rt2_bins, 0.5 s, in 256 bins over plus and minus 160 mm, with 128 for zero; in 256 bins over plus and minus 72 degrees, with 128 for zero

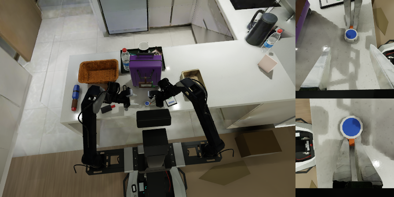R 358 -26 14, 6 62 -78, 100 -7 2, 8. L 360 80 86, 7 -85 -52, -100 -6 -3, 61. Camera -141 27 1065, 46 -3 -89, -10 -100 -2

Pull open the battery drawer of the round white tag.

0 128 128 128 128 128 128 255 125 111 97 126 130 122 101
